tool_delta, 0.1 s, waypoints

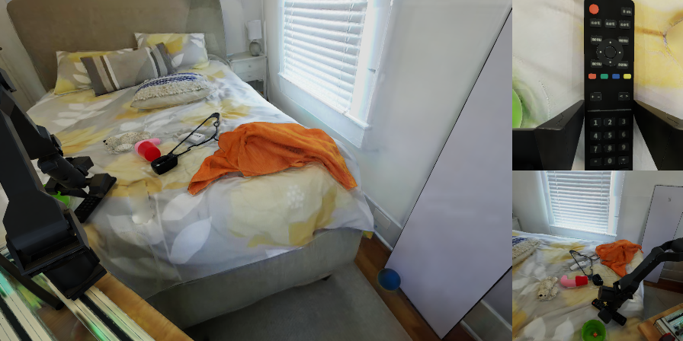R -576 500 615, 2 95 33, 100 0 -4, 44. Camera 535, -5 58 81, 100 8 0

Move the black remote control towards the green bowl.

R496502501501497499532
